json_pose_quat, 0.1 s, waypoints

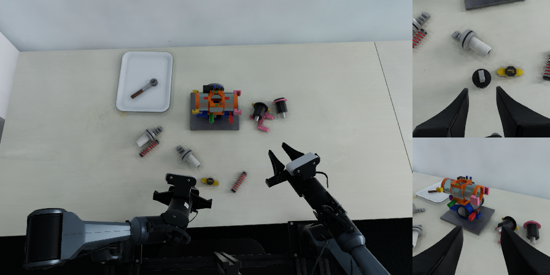R 232 -182 207, 87 42 -25, 43 -90 -1, 41. L 148 86 123, 59 -11 -80, -18 -98 1, 36. Camera -5 42 993, 34 -2 -94, -3 -100 1
{"right": {"position": [0.232, -0.182, 0.207], "rotation": [0.138, -0.772, -0.171, -0.597], "gripper": 0.041}, "left": {"position": [0.148, 0.086, 0.123], "rotation": [0.031, 0.944, -0.084, 0.316], "gripper": 0.036}}

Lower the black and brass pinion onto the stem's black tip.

{"right": {"position": [0.233, -0.182, 0.206], "rotation": [0.136, -0.771, -0.173, -0.597], "gripper": 0.042}, "left": {"position": [0.163, 0.083, 0.105], "rotation": [0.033, 0.945, -0.085, 0.315], "gripper": 0.035}}
